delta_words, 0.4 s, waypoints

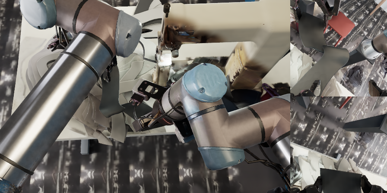R 13 761 224, -34 94 3, -84 -28 -47, 71. L -143 708 308, -3 86 -51, -73 -37 -58, 88. Camera 1011, 0 93 37, 100 0 0

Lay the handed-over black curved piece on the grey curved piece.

R right 0 close 15 L right 50 down 8 near 29 tipnear 2 ccw 1 tipleft 2 open 1
